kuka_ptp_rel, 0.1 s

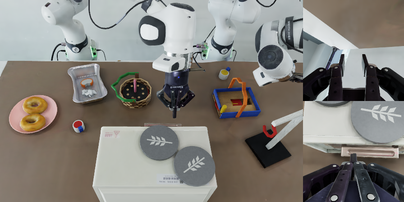R joints 51 25 -12 -84 -19 130 50, 617 67 216, 47 1 -88, 2 -100 0, 0. L joints -30 -3 23 -124 38 92 21, 419 556 184, -37 64 -67, -66 -69 -29, 34. Camera 1059 -40 887, -59 4 -80, 2 100 3

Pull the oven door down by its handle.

R: PTP_REL {A1 -0.26, A2 0.10, A3 0.30, A4 0.29, A5 0.00, A6 -0.32, A7 0.07}
R: GRIP(0.2)
L: PTP_REL {A1 0.00, A2 -0.03, A3 0.00, A4 0.05, A5 -0.14, A6 -0.04, A7 0.07}
L: GRIP(33.9)
